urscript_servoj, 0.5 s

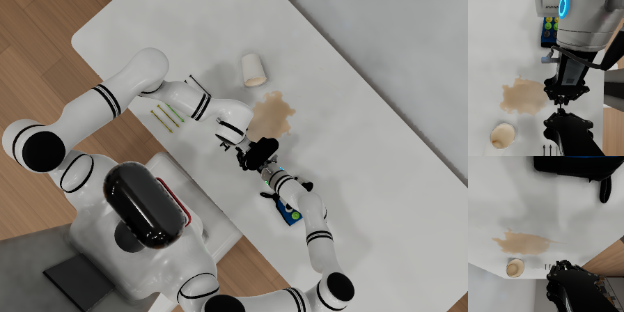R joints 40 88 21 69 138 -31 -98, 289 -16 67, 3 73 -68, -100 4 0, 20. L joints -76 -111 145 66 -69 -74 17, 290 19 63, 0 1 -100, -100 3 0, 2. Camera 197 -74 1321, 5 5 -100, 69 -72 0
servoj([0.7063, 1.5294, 0.3751, 1.2109, 2.4052, -0.5345, -1.7088]) # right
rq_move(174) # right
servoj([-1.3212, -1.9370, 2.5306, 1.1559, -1.2073, -1.2904, 0.2988]) # left
rq_move(247) # left

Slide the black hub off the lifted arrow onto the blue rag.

servoj([0.6732, 1.4979, 0.3998, 1.2054, 2.4145, -0.5809, -1.7507]) # right
rq_move(204) # right
servoj([-1.3206, -1.9359, 2.5317, 1.1595, -1.2065, -1.2889, 0.2968]) # left
rq_move(255) # left
